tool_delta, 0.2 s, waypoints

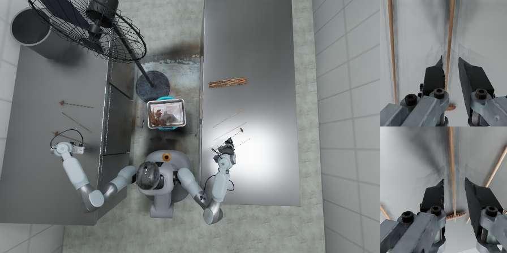R 306 1293 51, 31 80 51, -50 -32 80, 18. L -880 1287 -15, -43 90 4, -10 -1 -99, 14. Camera 2109, 0 99 11, 100 0 0

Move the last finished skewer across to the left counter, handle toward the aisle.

R507498509500500500497 L485501474500498499505
